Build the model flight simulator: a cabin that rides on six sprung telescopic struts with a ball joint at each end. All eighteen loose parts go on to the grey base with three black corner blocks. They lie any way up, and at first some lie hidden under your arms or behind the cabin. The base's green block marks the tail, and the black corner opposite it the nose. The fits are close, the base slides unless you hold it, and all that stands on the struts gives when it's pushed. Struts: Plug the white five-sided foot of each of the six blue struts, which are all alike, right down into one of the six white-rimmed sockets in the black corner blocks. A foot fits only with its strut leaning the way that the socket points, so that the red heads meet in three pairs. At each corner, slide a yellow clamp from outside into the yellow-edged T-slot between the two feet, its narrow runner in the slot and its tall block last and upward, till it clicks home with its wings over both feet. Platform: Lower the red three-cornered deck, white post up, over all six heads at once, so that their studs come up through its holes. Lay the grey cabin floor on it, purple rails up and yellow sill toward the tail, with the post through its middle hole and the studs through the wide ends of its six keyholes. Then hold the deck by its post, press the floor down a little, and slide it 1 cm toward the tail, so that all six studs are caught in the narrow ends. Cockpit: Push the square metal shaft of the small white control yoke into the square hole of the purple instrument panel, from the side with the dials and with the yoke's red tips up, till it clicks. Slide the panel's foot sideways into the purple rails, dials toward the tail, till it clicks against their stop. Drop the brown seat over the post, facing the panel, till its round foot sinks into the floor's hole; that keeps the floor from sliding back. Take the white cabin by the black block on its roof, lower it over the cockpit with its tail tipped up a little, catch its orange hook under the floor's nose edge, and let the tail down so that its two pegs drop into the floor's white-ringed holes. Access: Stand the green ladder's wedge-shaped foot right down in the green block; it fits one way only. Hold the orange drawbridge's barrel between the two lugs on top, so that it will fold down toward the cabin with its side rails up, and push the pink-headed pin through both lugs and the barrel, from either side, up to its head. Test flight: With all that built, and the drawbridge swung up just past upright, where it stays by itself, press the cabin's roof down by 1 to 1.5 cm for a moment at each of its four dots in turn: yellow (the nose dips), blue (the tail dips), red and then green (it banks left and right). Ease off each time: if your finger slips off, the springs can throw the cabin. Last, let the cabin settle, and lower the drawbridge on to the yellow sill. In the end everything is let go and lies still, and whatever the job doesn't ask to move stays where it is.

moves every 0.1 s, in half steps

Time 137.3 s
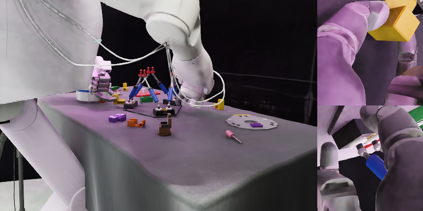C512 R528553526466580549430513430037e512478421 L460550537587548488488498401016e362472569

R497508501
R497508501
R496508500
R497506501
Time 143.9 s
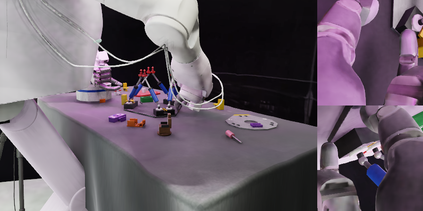C512 R527556526466580549430513430037e511479422 L461539555595532499495511401031e358463570

L499498506
hold
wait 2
L511500504503502499500e508504502
L542502515515504495500e528512507
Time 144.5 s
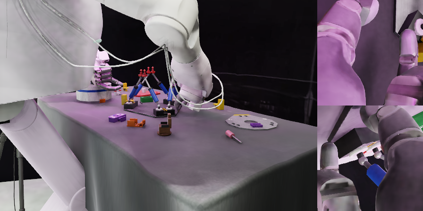C512 R527556526466580549430513430037e511479422 L462539557595531499495513401031e358464570

L582498530531508491500e556520512
L621486539544512484500e581524516
L651468543553512480500e606518514
L672444543560512477500e620506508
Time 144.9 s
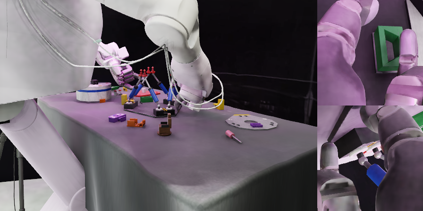C512 R527556526466580549430513430037e511479422 L492535567598519501492550414031e378467573

L682416538565510473500e629492502
L679394527565508473500e628478492
L663378515560506473500e616468485
L636378501552506475500e597464481
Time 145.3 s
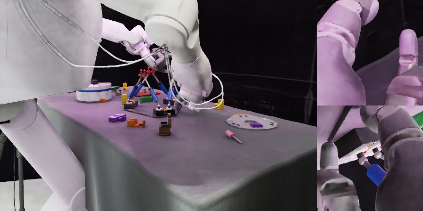C512 R527556526466580549430513430037e511479422 L528511573600498500502585447031e403463571

L601400494539504481500e572468480
L559438495523502488500e543480486
L521478496508500495500e515492495
L503496499
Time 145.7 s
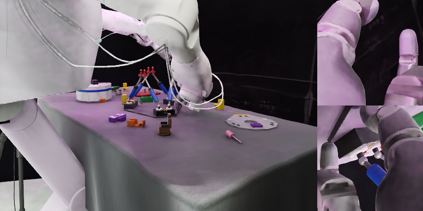C512 R527556526466580549430513430037e511479422 L539500572600491499508591460031e412459569

hold
hold
hold
R556486512498518499500e499500509
R672458523495562504500e495504525
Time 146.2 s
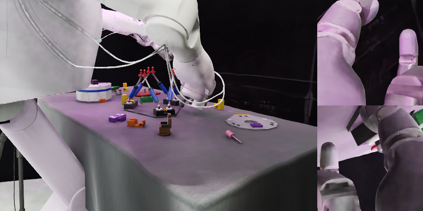C512 R533555527470581551426513435037e511479422 L539500572600490499508591460031e412459569

R734446506494590515500e493508535
R669464481496570519500e493506528
R558490488499528509500e497504510
R505500499
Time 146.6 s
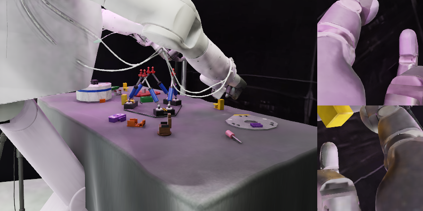C512 R568547526489581558403504476037e510480427 L539500572600490499508591460031e412459569

hold
hold
hold
R501508503
R501512503
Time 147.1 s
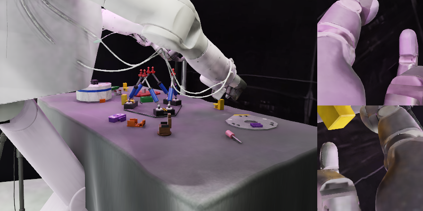C512 R568548526489581558403504476037e509481428 L539500572600490499508591460031e412459569

R498512503
R499512502
R498512503
R499510502
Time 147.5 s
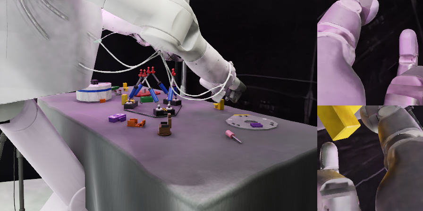C512 R568550527489581558403504476037e508482430 L539500572600490499508591460031e412459569

R499506502
R499506502499500502495
R499508502502500501495
R497508501
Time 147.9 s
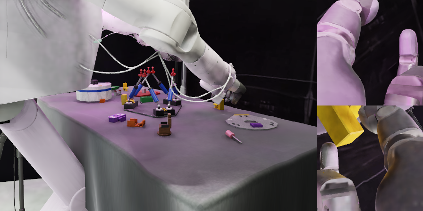C512 R568551527489580558403504476035e508483431 L539500572600490499508591460031e412459569

R497508501
R499508502
R499508502
R500506500
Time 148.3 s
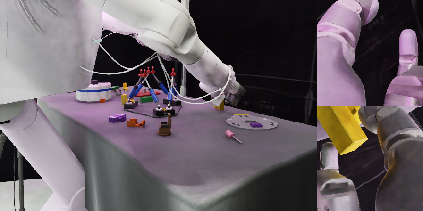C512 R568553527489580559403504476035e507483433 L539500572600490499508591460031e412459569

R500506500
R499506502
R498504503499500502490
R500504504499500502490
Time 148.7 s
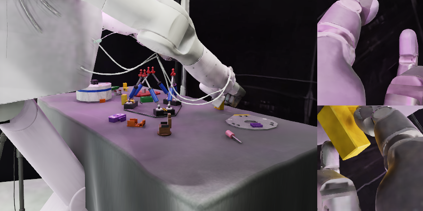C512 R568554527488580558403503476026e506484434 L539500572600490499508591460031e412459569

R501502503500500500488
R498502503500500500492
R499500502500500500483
R498500499500500500485
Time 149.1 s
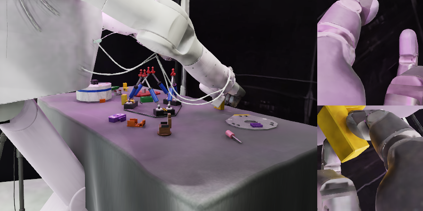C512 R568554528488580558403503476017e506484435 L539500572600490499508591460031e412459569

R498500499500500500486
R500500500500500500486
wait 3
L498502499502502501500e500500500
L497506498506504501500e497500501
